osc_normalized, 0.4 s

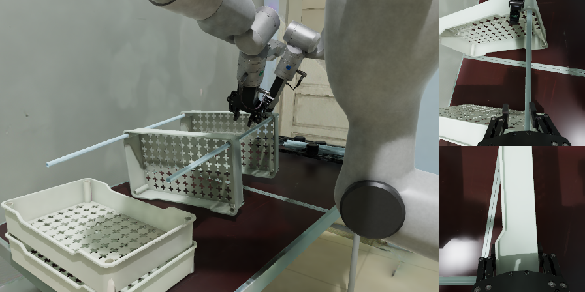R 344 -329 209, 42 -1 -91, 0 -100 1, 56. L 317 -116 245, 33 -55 -77, -94 -8 -34, 31. Camera -20 687 411, 43 -86 -26, -89 -45 0

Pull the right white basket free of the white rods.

[0.159, 0.159, -0.076, 0.019, -0.010, 0.110, 0.58, 0.000, 0.000, 0.000, 0.000, 0.000, 0.000, 0.09]
